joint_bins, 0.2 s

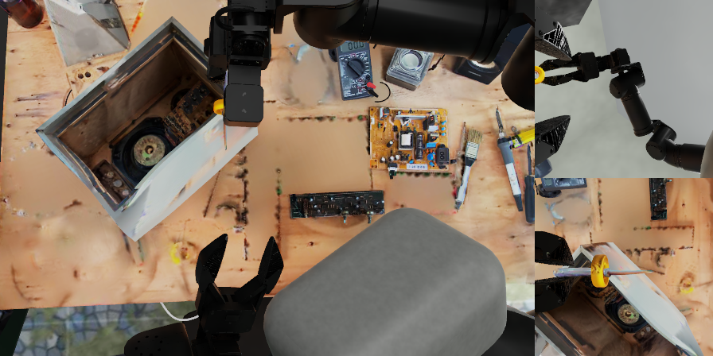R joints -77 -24 80 -87 15 -8 83, 476 7 289, 5 16 -99, 36 92 16, 12. L joints 8 37 -49 -83 -51 -54 70, 234 62 295, 62 -53 58, -33 -84 -42, 70. Camera 154 64 1204, 17 -6 -98, -35 -94 0

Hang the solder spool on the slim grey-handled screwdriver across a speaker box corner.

127 134 129 146 128 117 123 0 128 128 128 127 128 128 128 193
